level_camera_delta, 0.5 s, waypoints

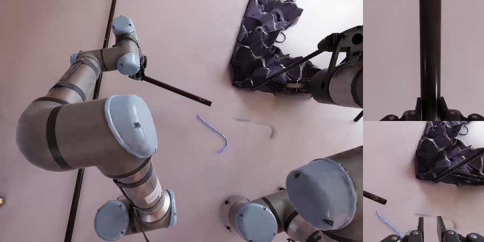R 305 436 252, 3 87 49, 100 -1 -3, 20. L -209 790 517, 0 100 0, 41 0 91, 25. Camera 871, -1 94 33, 100 1 0

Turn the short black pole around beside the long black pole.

L437507501501420500476
